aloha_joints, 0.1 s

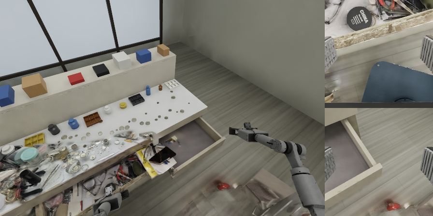R joints -99 95 111 -100 24 45 -12, 598 -438 128, 74 -1 -67, 1 -100 3, 81. L joints 96 113 -46 -77 39 68 -84, 282 239 -5, 43 13 -89, 29 -96 0, 81. Torso joints 257. Base. Camera 60 3 858, 69 0 -72, 0 -100 1
[1.677, 1.972, -0.797, -1.348, 0.676, 1.187, -1.471, 1.00, -1.730, 1.665, 1.937, -1.745, 0.426, 0.780, -0.208, 1.00, 0.257, 0.000, 0.000, 0.000]

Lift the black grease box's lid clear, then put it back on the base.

[1.677, 1.972, -0.797, -1.348, 0.676, 1.187, -1.471, 1.00, -1.730, 1.665, 1.937, -1.745, 0.426, 0.780, -0.208, 1.00, 0.257, 0.000, 0.000, -0.001]
